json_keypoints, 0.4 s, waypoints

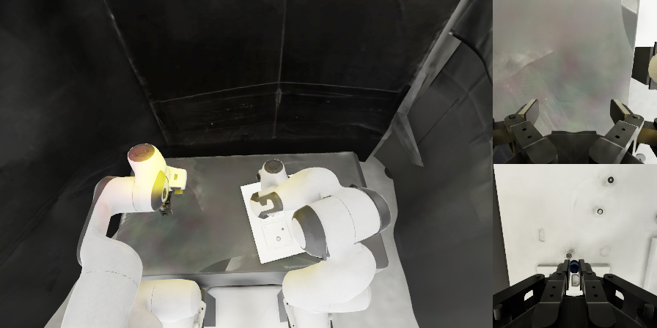R 405 -140 65, 0 -2 -100, 21 -98 2, 11. L 331 248 311, 1 2 -100, -100 3 -1, 85. Camera -85 -27 1222, 52 -1 -85, -5 -100 -2
{"right": {"points": [405.4, -137.7, 185.3, 401.6, -124.5, 65.0, 408.1, -155.1, 65.5]}, "left": {"points": [329.3, 245.6, 431.3, 278.2, 249.3, 310.8, 383.1, 246.4, 311.9]}}

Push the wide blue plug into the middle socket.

{"right": {"points": [409.3, -131.5, 173.1, 407.1, -121.3, 53.2, 411.1, -140.9, 53.1]}}
